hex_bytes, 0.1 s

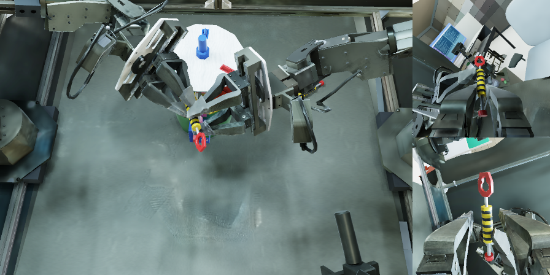R -19 506 274, -86 4 -50, -16 -96 21, 32. L -33 507 298, 56 13 -82, -58 77 -28, 12. Camera 836, -1 90 44, 100 1 0

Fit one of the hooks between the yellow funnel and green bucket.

800800800800800800918800800800800800800FFF
